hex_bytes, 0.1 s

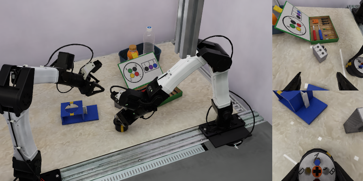R -67 849 832, -56 74 38, 60 5 80, 56. L -168 763 945, 76 54 36, 44 -1 -90, 59. Camera 909, 0 64 77, 100 1 0

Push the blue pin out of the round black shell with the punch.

7FB8007FD800800800D6C8008008008008008005D1
